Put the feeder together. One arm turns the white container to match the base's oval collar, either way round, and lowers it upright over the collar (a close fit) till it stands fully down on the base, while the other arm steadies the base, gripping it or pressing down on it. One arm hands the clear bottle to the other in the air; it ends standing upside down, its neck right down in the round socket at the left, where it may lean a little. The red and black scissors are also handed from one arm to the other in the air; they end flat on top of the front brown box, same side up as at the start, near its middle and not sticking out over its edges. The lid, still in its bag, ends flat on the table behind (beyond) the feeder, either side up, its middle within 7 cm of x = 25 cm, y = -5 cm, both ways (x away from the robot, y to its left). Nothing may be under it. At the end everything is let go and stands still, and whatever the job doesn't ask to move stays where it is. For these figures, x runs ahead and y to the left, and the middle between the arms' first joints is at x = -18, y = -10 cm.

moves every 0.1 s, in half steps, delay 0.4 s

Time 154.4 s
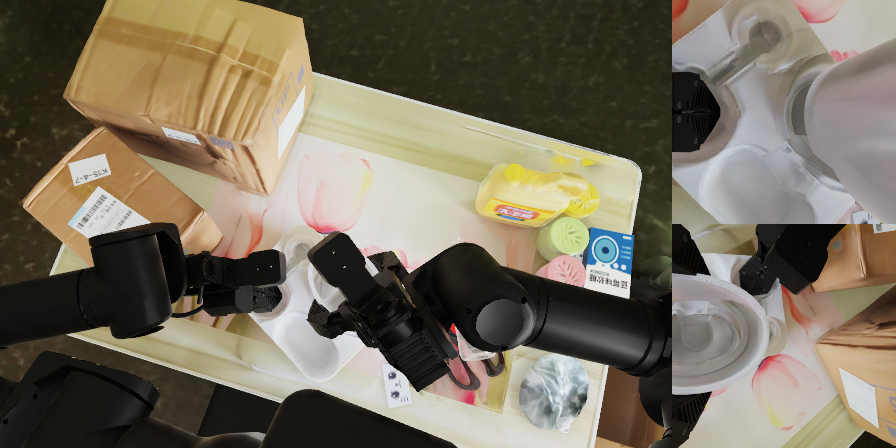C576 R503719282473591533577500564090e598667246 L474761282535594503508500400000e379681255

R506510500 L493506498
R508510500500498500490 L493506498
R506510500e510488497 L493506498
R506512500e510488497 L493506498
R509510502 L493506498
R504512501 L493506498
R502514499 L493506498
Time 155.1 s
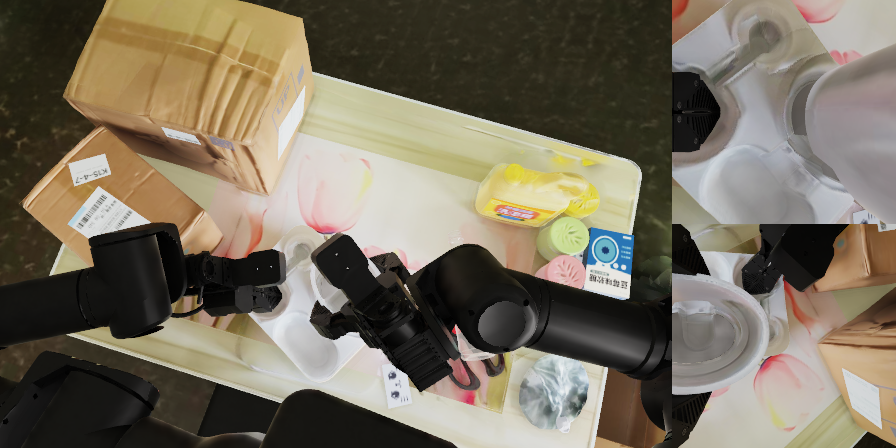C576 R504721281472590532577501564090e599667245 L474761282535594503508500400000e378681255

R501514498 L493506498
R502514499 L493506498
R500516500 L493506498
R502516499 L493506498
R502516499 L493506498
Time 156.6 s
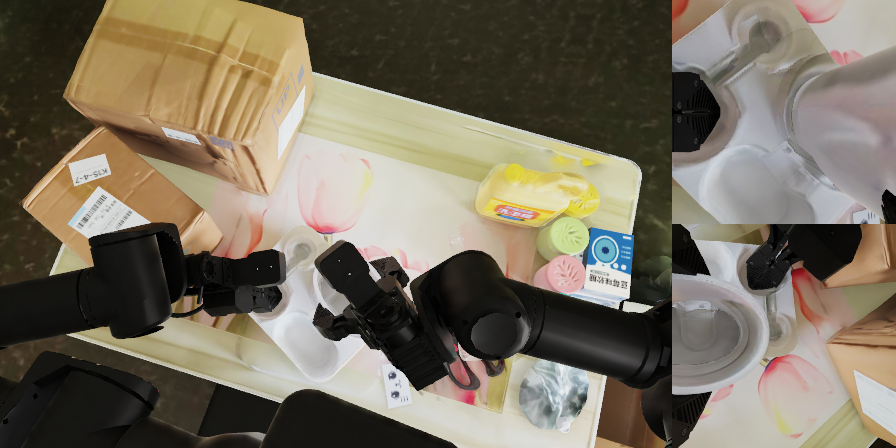C576 R505730282472590533577500564090e600671243 L474761282535594503508500400000e378681255

R502516499 L493506498
R502512499 L493506498
R502510499 L493506498
R502510499 L493506498
R502508499 L493506498
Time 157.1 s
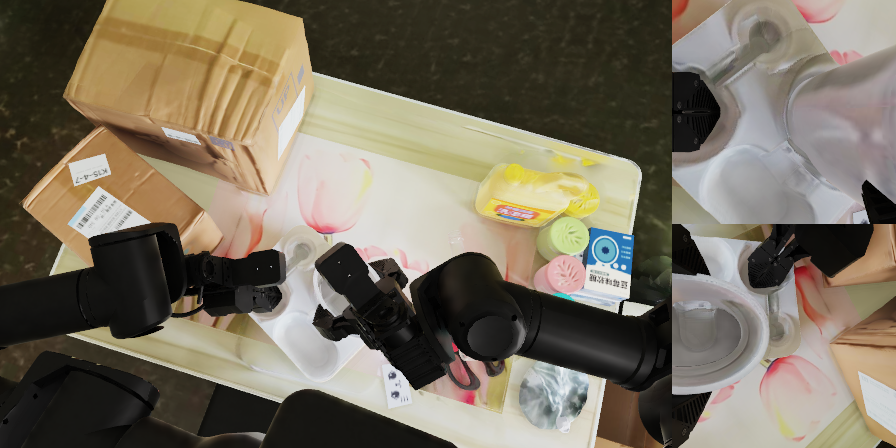C576 R505733282473590533577500564090e599672242 L474761282535594503508500400000e378681255

R500500500 L493506498
L493506498
L493506498
L493506498
L493506498
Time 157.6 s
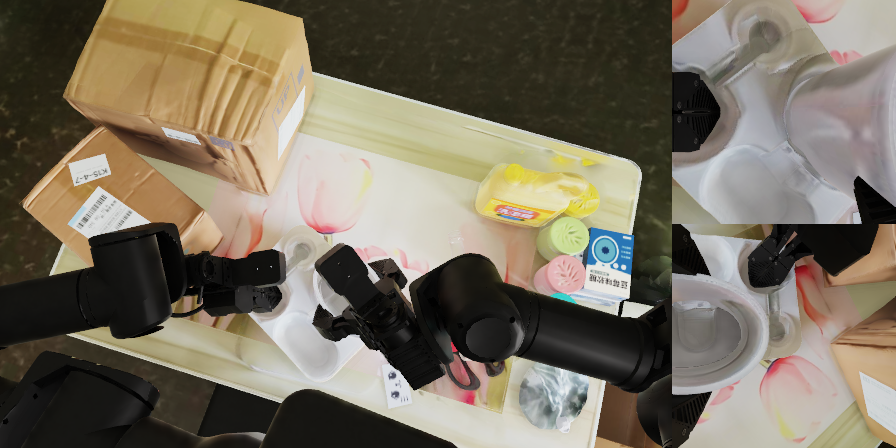C576 R505733282472590533577500564090e599673242 L474761282535594503508500400000e378681255

R500502500500500500519 L493506498
R500502500500500500519 L493506498
R500502500500500500517 L493506498
R500500500500500500510 L493506498
L493506498
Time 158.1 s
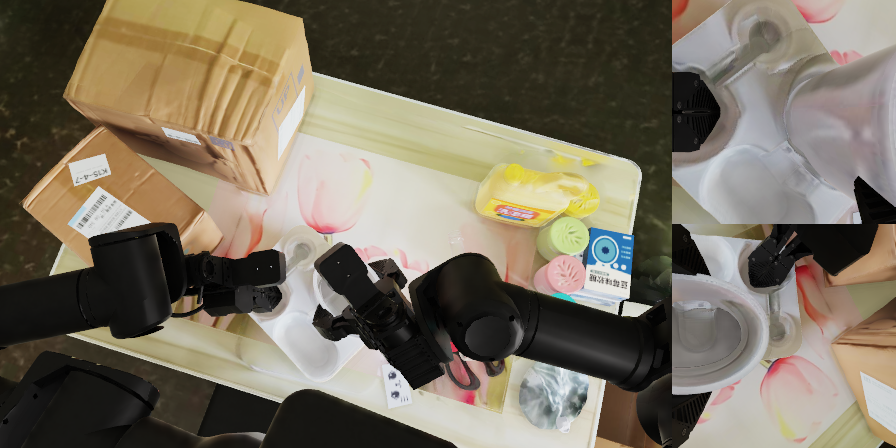C576 R505734282473590533577500564095e599673242 L474761282535594503508500400000e378681255

L493506498
L493506498
L493506498
R500468500 L496478499
R500436500 L498448499
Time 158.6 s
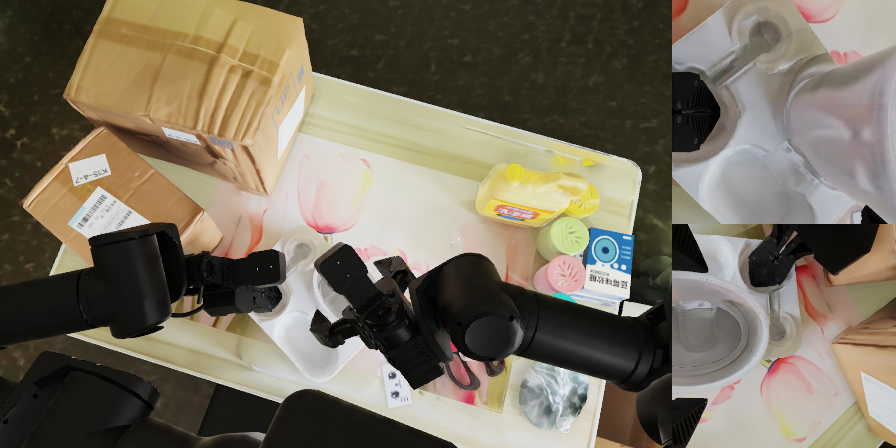C576 R505733281473591532577500564108e601670242 L474760282534594503508500400000e377679254

R538418507500512500500 L505404509509500489514
R575418507497524497500 L505378517517500480509
R617452507494536493500 L492370521528500469522
R633484504492542494500 L487366527537500456516e460436276
R635532497488542495492 L487368519543500447528e490440231
R626560495488538495492 L483364520548498446521e529448243
R614586491488536495484e536506424 L515380514550498445529e547472308
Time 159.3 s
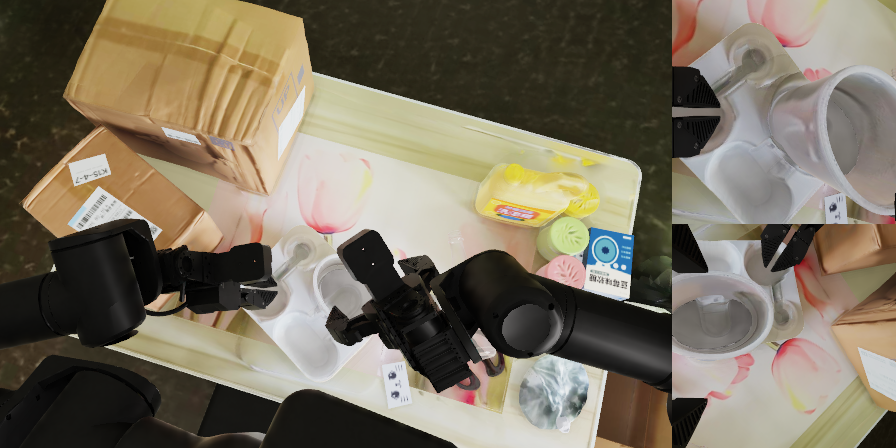C576 R521719281481593532587501549108e608664236 L476735286550585514509511401015e375674237

R605598494488534495487e526510434 L544396516551496441520e547504386
R584586489488526495487 L583422506546498438526e535544462
R568568490491522497492 L603446502539500442518
R534536496496512499500 L616452498538502445525
R513514496 L621450499540502444517
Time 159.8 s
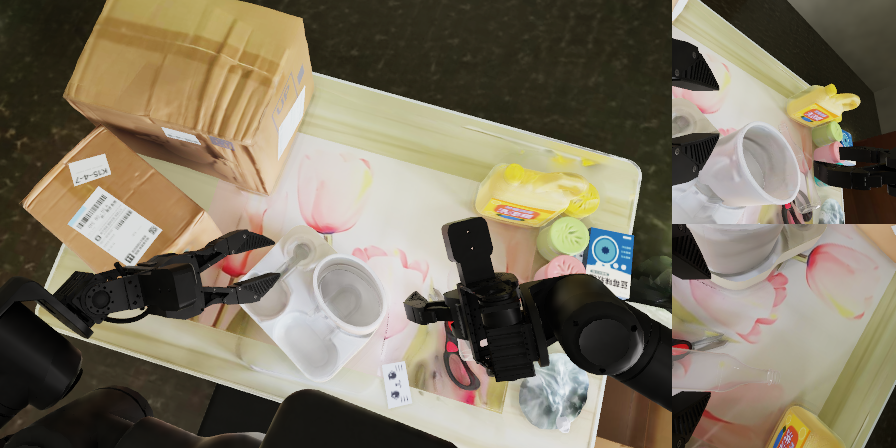C576 R548733281493596528598501521095e618662220 L482707291580545540521541411050e377673205

L600460499532504453519
L580468501524502463512
L543482504513500479507e551556516
L515494502502502493500
hold
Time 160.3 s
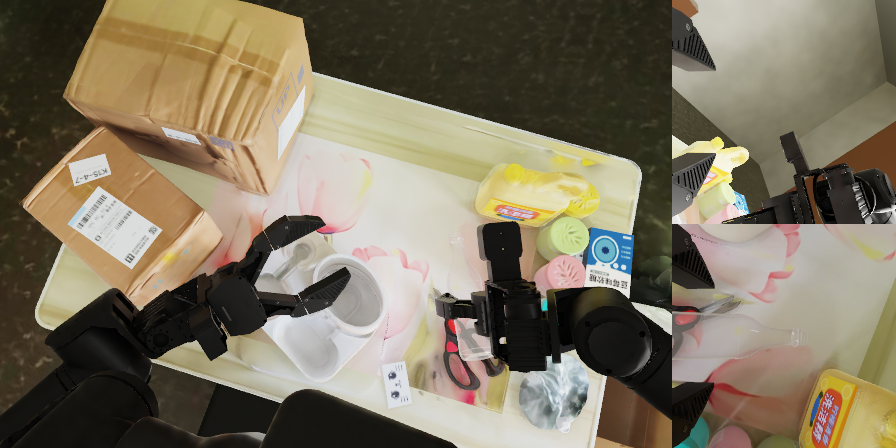C576 R557742280497597524599500512088e620664214 L508694292588488546544555429081e386691209

hold
hold
R499522502500500500494
R499544504500502500494
R497562505498502501492
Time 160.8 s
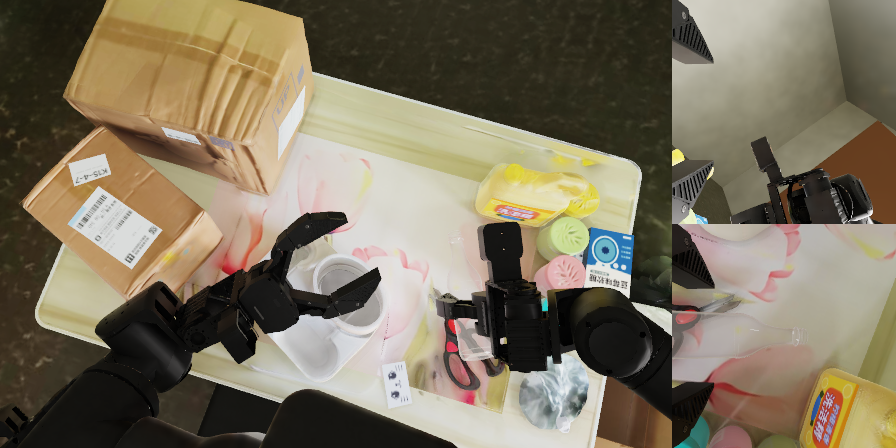C576 R557742280497597524599500512088e620664214 L513692292587478544549555432088e394701213

R498566507498500501495
R498562509498500499495
R498558509
R495534504500500500460
R498514499500500500460
R498502499498500501460
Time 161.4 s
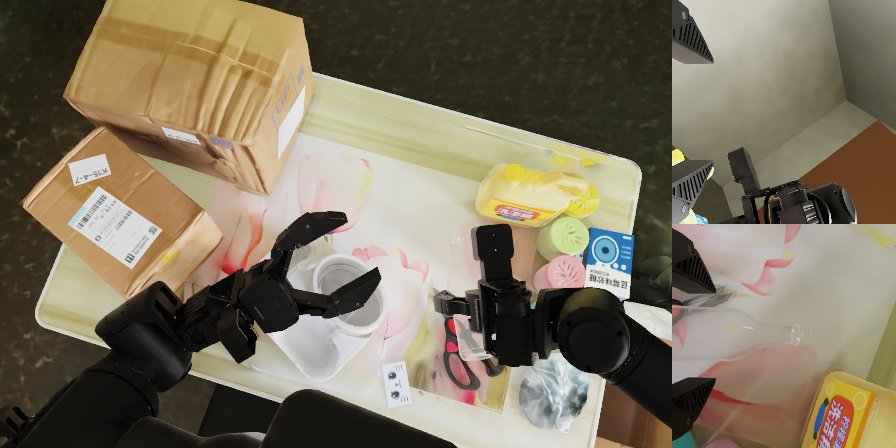C576 R557755282498597525599499511079e618668215 L513692293587478544549555432088e394701213

R499502498498500501460
R499502498500500500460
R499502498500500500460
R499468498499504504490
R499434498500508508490
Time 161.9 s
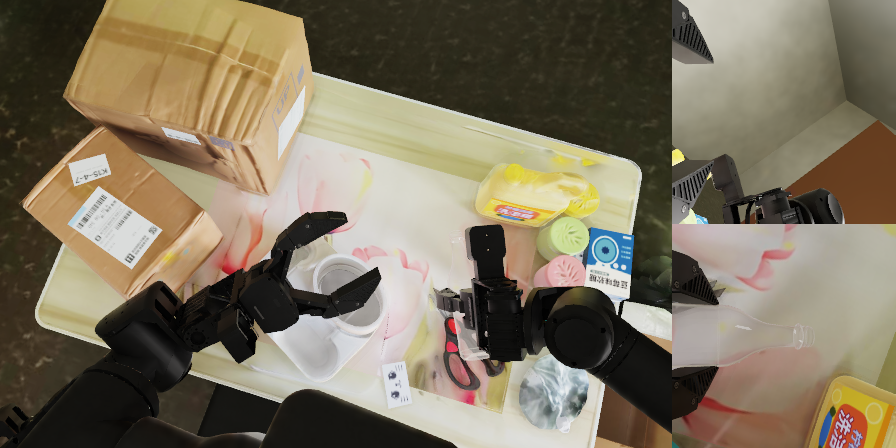C576 R557759283498597525599500511056e617670216 L513692293587478544549555432088e394701213

R503388510505514511490
R499364511504520513490e521464473
R488356531507532523490e518470476
R474362545510540534490
R466386554510548539490
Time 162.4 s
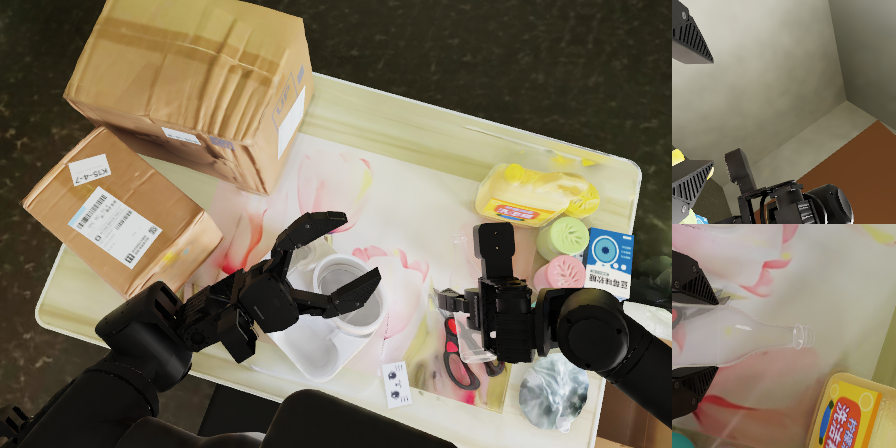C576 R556748282493597524600506506056e619667214 L513692293587478544549555432088e394701213

R461404564508550541490
R452422562507550544490
R448432564506550542490
R444436558506550542490
R443436559507550544490e472552533
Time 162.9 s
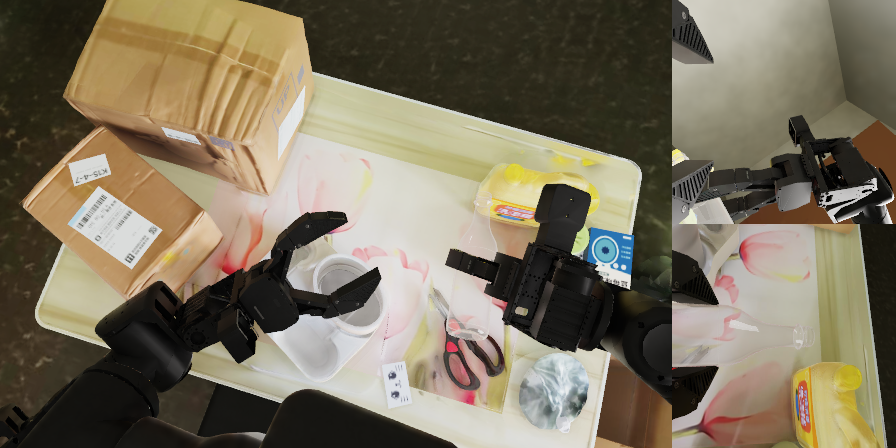C576 R549716293476590536589535470056e622662211 L513692293587478544549555432088e394701213

R449444551506542540490e467556537
R454454543504536534490
R473474523503520518490
R484492503502504506490
R497502497
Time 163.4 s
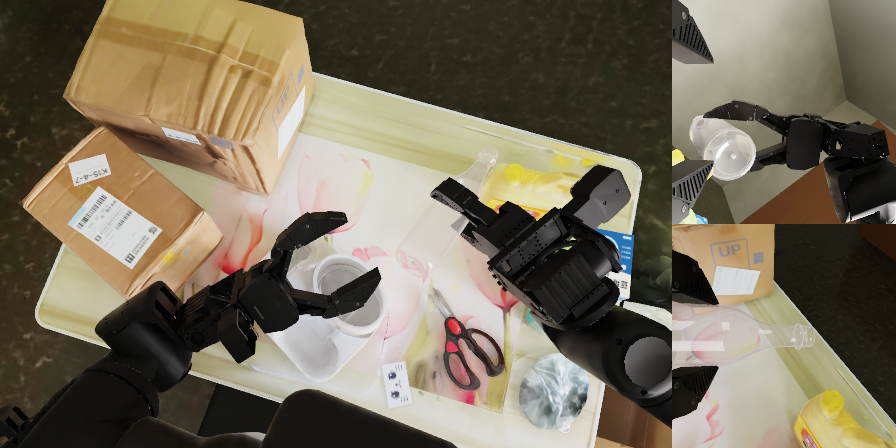C576 R537700309465576555548565441056e618668215 L513692293587478544549555432088e394701213

hold
hold
hold
hold
L518496511
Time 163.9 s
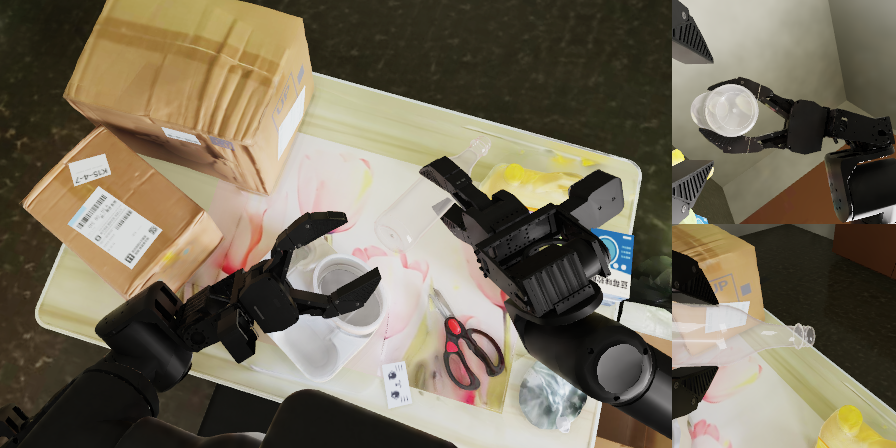C576 R534696312464572559537569438056e614673220 L513692293587478544549555432088e395702214

L537490520499498502500
L550486527500498500493
L554478526501500498493
L554484528500500500489
L551484524500500500492
L531488514499500498460
L512494505499500498460
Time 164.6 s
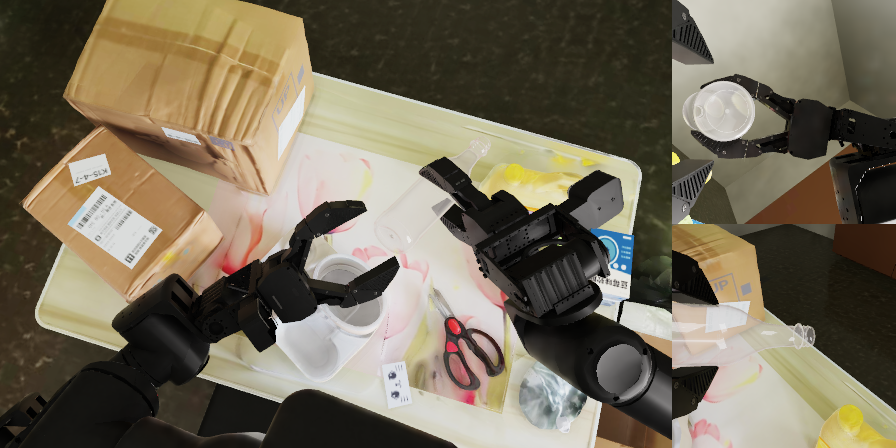C576 R534696312464572559537569438056e614673220 L522690298587479545549555432084e400707217

L502502501500500500460
L501502502500500500460
L501502502500500500460
L501502502500500500460
hold
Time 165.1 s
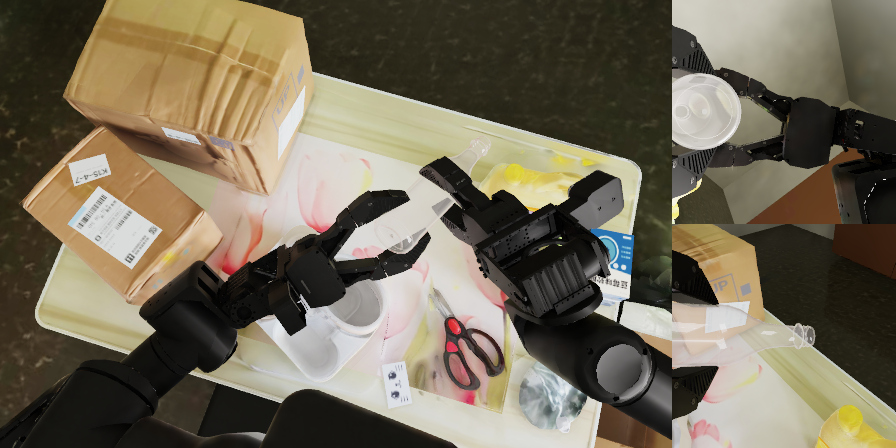C576 R534696312465572560537569438056e614673220 L528687301587478545549555432056e406712222

hold
hold
R500500500500498500538
R500500500500498500538
R500500500500500500534
R503498503500502500517
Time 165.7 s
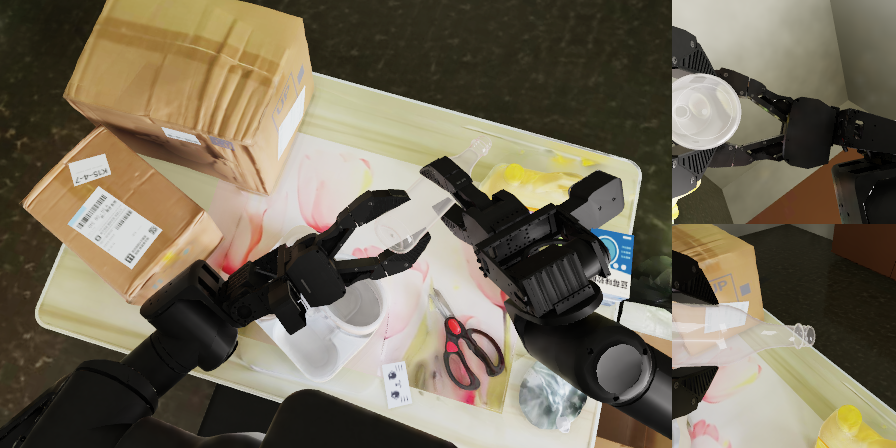C576 R534696312464572559537569438057e615673219 L528688301587478545549555432056e406712222

R503498503500502500505
R501498504
R501498504
R502496506
R513476488
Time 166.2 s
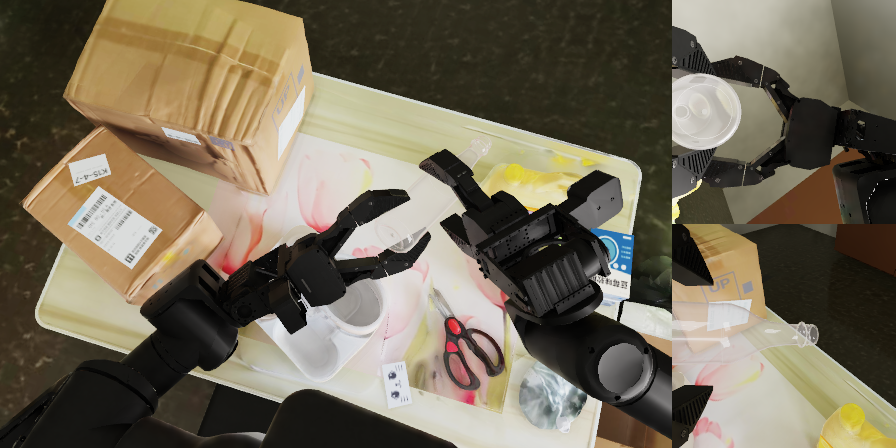C576 R534697312464573558538569438093e615673219 L528688301587478545549555432056e406712222

R524456470
R543438447505494494500
R552436430507488489500
R553480432510472476500 L471488494491504513490
R544530437511458467500 L441474491484508524490
R543560441508456464500e518456413 L404450485479514535490
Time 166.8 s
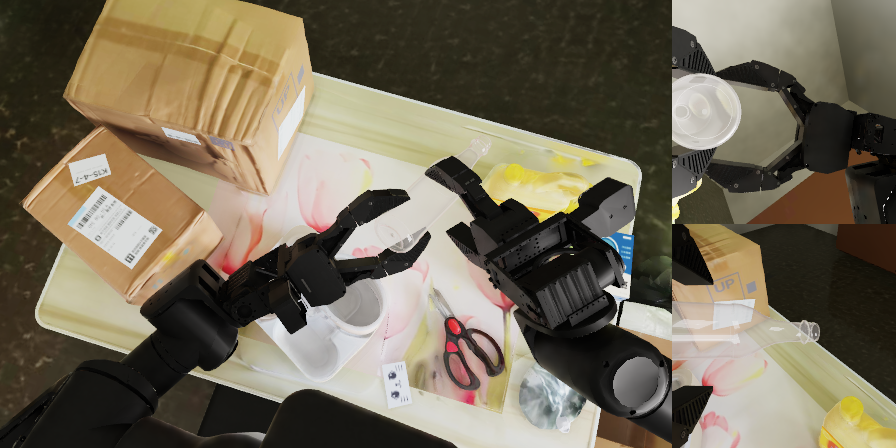C576 R537691304463574557540568438093e618669213 L528688301587478545549555432056e404710222

R542564444508456464500e510464430 L385444485473518548490
R536568447508454464500 L381440486474518554490
R536574447508454464500 L385444493474518554490
R531582449508454464494 L391450506476518553490
R526590448508454464494 L398452516478516553490
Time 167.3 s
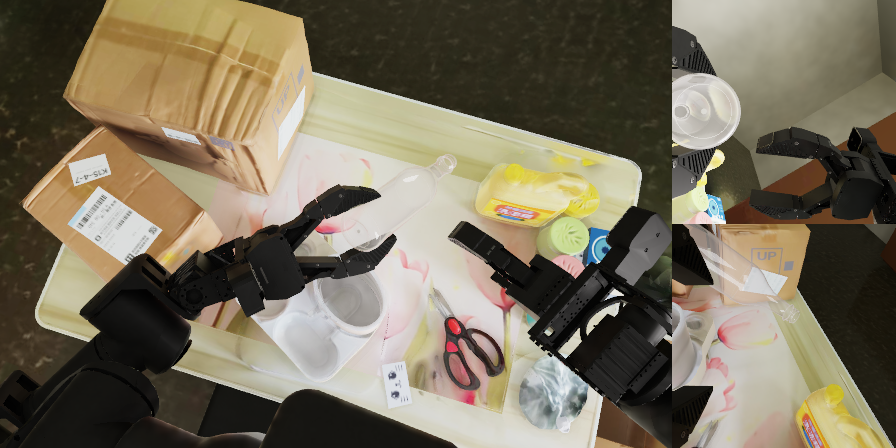C576 R547698286464579549578554470093e625656192 L509681298593515533523547415056e391699229

R519600451506454465488 L416478521476516553490
R513606452506454465491 L435502522474516552490
R505612455507452467486 L483560520471516548490
R503614453505452467489 L522606525473514544490
R498596459502460472488 L523626514478510530490
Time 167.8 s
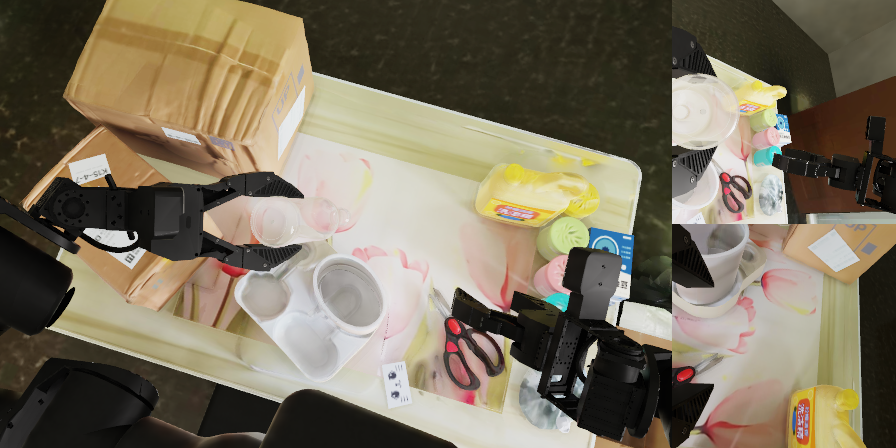C576 R554720273473586542596525512084e626654186 L485676296577564505487523404056e379674254

R496576466502470480492 L506622513485504519490
R497540482502484491495 L501606498488502510490
R497514489 L497590497495500506490
L498550494
L498518494
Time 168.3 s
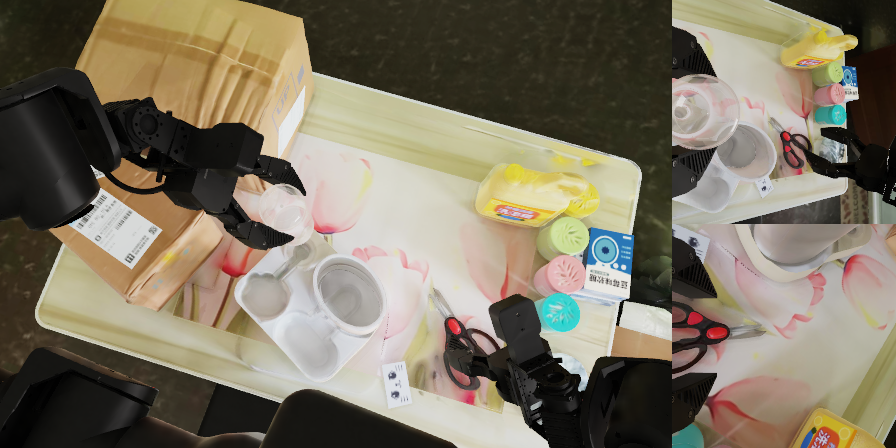C576 R555743265481590539589500545069e624660187 L488700300557581486474502403055e376640270

hold
hold
hold
hold
hold
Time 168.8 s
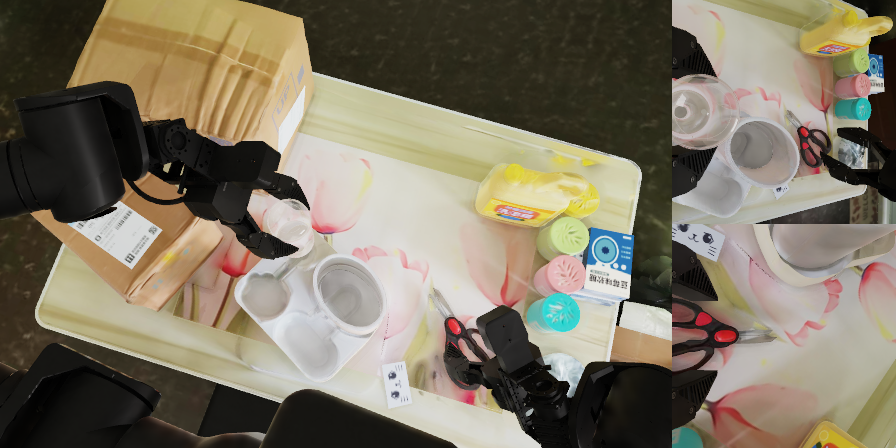C576 R554744264480590538589500546067e624662187 L488708300556582485474500403055e379636273

hold
L500504500
L502510499
L502510499
L502510499
L500510500
L500512500
L500514500
L499516498
L499516498
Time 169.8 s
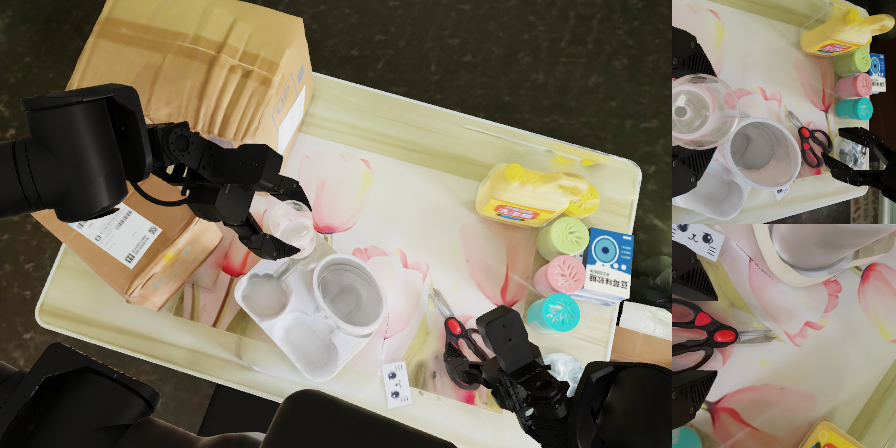C576 R554744264480590538589500546067e624662187 L488711300556582485474500403056e379635274

L499514498
L498514499
L498516501
L500514500
L499514498
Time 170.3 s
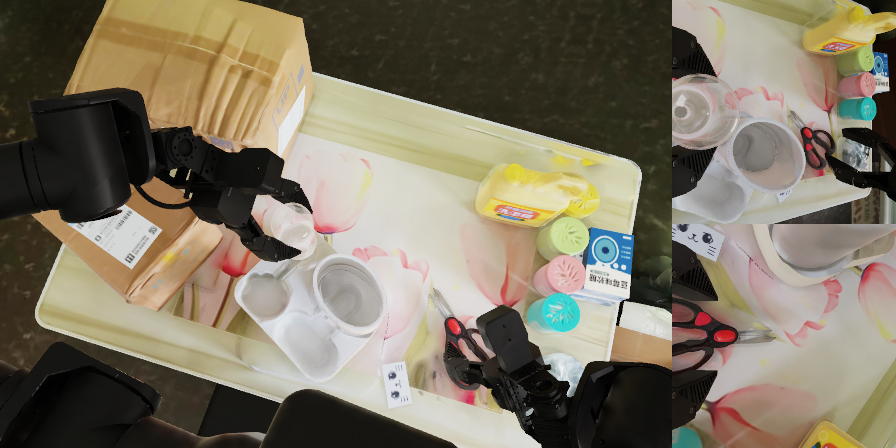C576 R554744264480590538589500546067e624662187 L488714300556582485474501403056e380636275

L499514498
L499514498
L498514501
L498516501
L500514500
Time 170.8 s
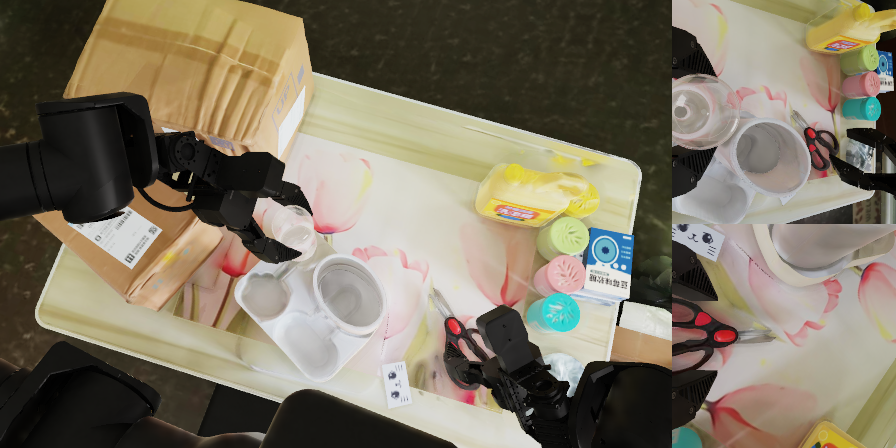C576 R554744264480590538589500546067e624662187 L488717300556581485474501403056e380636276

L499512498
L499510498
L500500500
L500500500
hold
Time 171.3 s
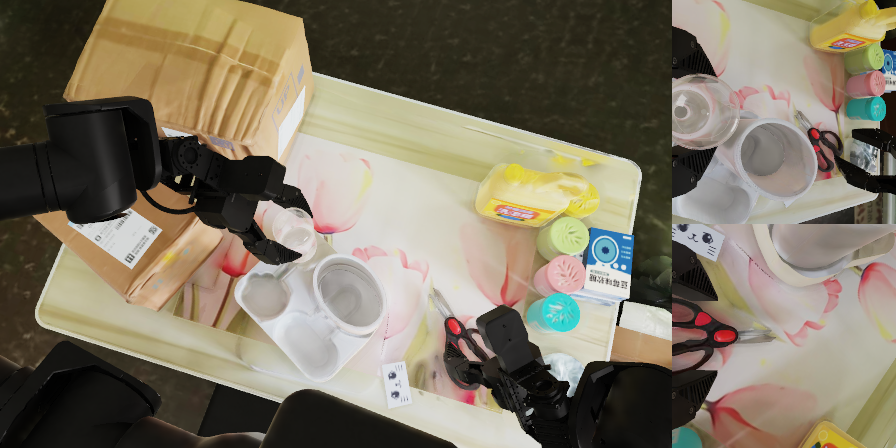C576 R554744264480590538589500546067e624662187 L488720300556581485474500403056e381635277

hold
hold
hold
R495528510 L500500500500500500533
R489556520 L500500500500500500533
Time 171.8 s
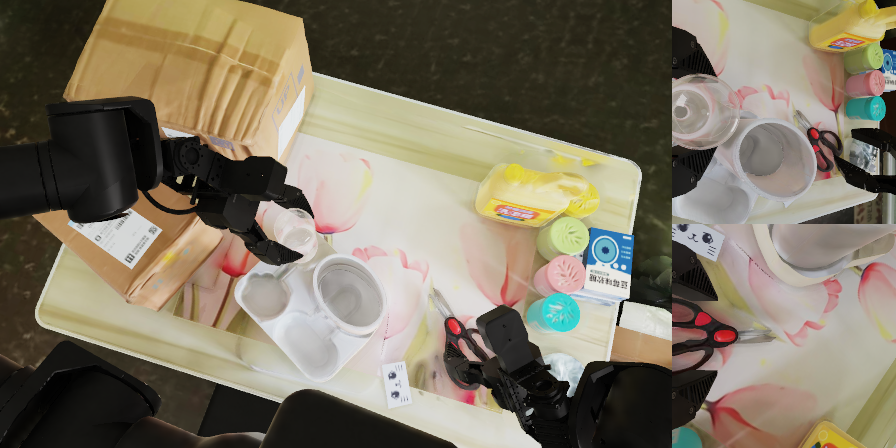C576 R554744264480590538589500546067e624663188 L489720300556581485474500403056e381635277

R480576518496500501495 L500500500500500500530
R480578518496500501495 L500500500500500500514
R483562513 L489470503
R488546508 L477440507
R490524503500502500460 L476396509
R495510497500502500460 L474370510e474578462
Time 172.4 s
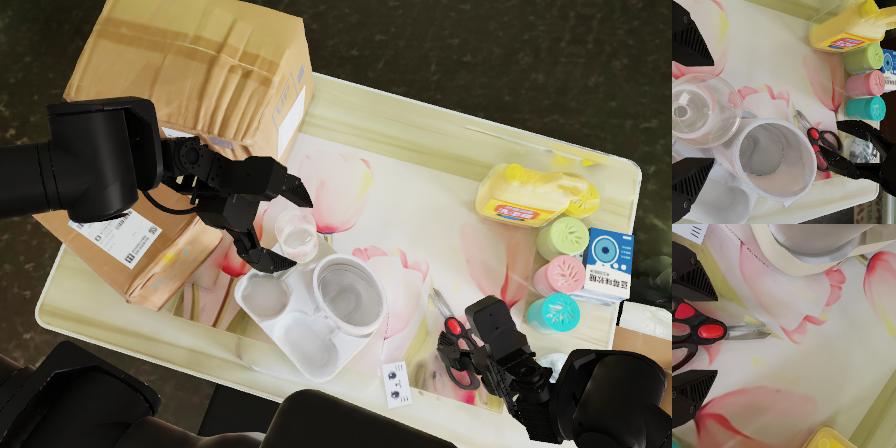C576 R553756270481590539589499546064e621670191 L489720300556581485474500403088e380637275

R496504495498500501460 L507358504504496493494
R499502496498500501465 L534360496506492492494
R498470499498492501466 L574416476503482491475
R496440499501484502466 L610464463502472487478e534384515
R498398513504476501466 L599498454499476490472e539406518
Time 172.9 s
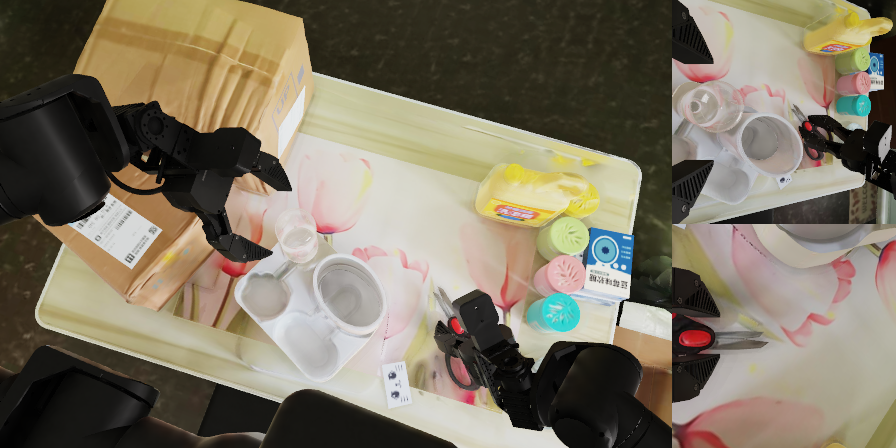C576 R551762271481590539589499545036e619675194 L483696300557581484476498403087e377641270

R497376511502472499490e515460523 L576506462498482492482
R498360521506470498490e514460531 L539504476498492494489
R498358521506468498490 L509504487
R487358527506462498490
R480360537506458500490
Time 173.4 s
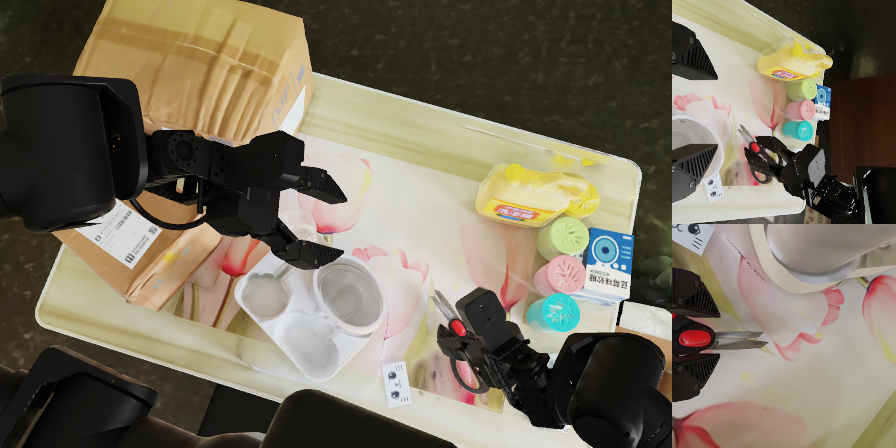C576 R550746270474591532580502559036e621669198 L506684293567574498497500400054e382622273

R462374553506450500490
R446386564508442500490e478446607
R424406567504438501490e480416592
R420422568503430497490e475398589
R425440564503434495490e467412583
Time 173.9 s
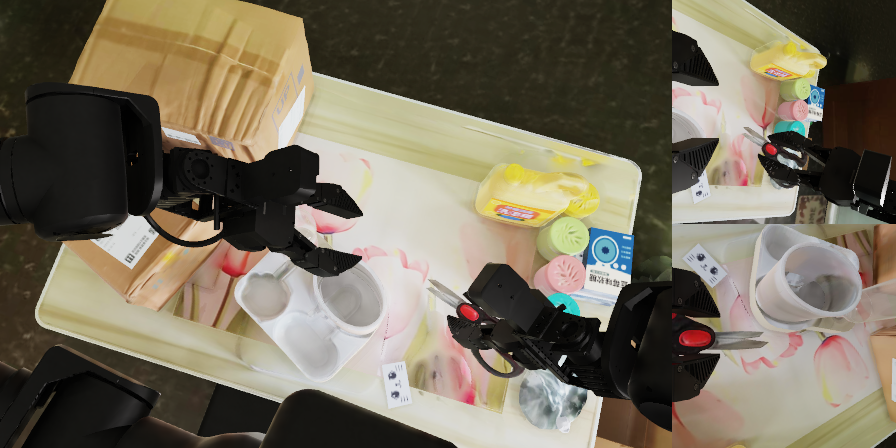C576 R545713275464591521553502585036e621659213 L507685291567574498497500400051e384620274

R440456556502442493490e462432574
R471484530501472496490
R495498510
hold
hold
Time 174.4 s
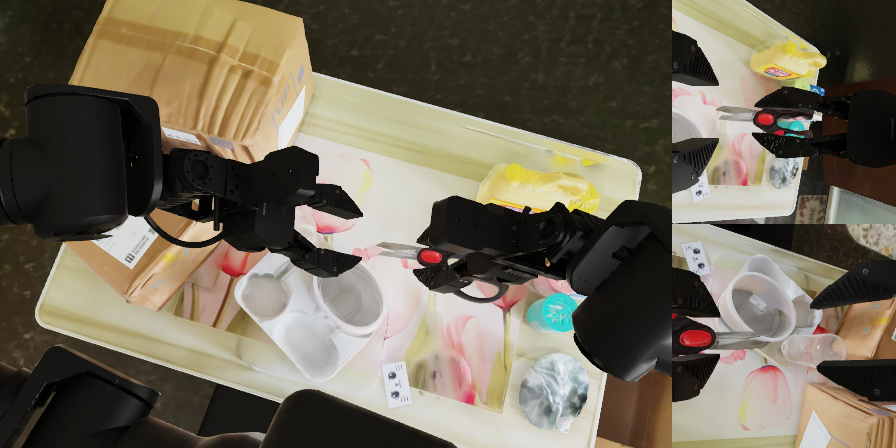C576 R527696290457590503506500600036e616647231 L507685291567574498497500400051e383620274

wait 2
L512520507498504494500
L526542511498508488500
L532554503495504491495
L537552497495502497495
L541548496498502501491
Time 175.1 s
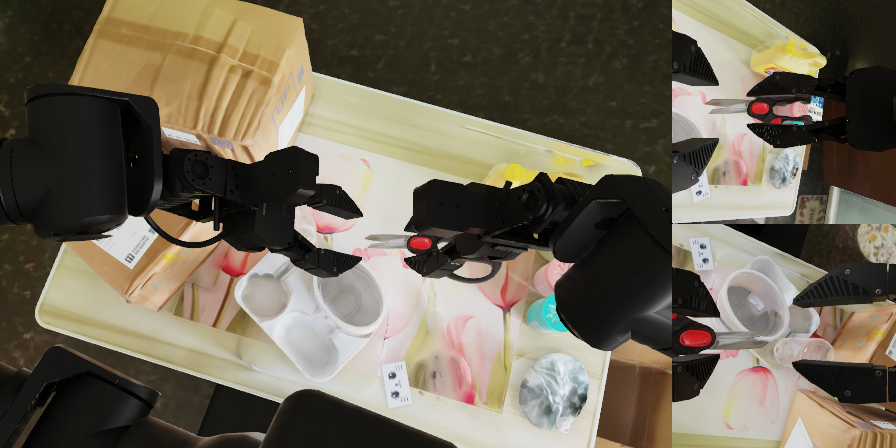C576 R526696291457590501503500600036e614643235 L508685292569573498495502400051e385620275

L541546496498500501493
L524528497498500501460
L510512497498502501460
L504500501500500500468
L501500498500500500481
